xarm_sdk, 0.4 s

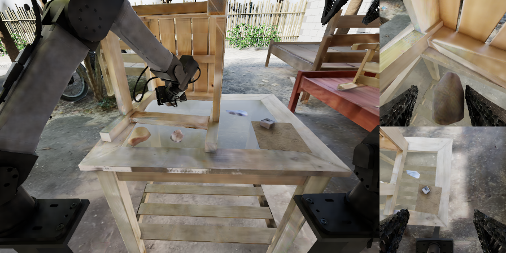R 273 -355 309, 45 1 -89, -1 -100 -1, 94. L 507 94 27, 74 33 -58, 39 -92 -3, 71. Camera -172 2 304, 85 0 -52, -1 -100 -1
right.set_servo_cartesian([272.6, -355.2, 308.9, -179.1, -27.0, -1.0])
right.set_gripper_position(850)
left.set_servo_cartesian([507.5, 93.8, 27.0, -176.6, -54.4, 19.9])
left.set_gripper_position(638)

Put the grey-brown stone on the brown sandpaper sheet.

right.set_servo_cartesian([272.5, -355.1, 309.0, -179.1, -27.0, -1.0])
left.set_servo_cartesian([511.4, 85.4, 15.6, -178.6, -54.1, 19.6])
left.set_gripper_position(645)
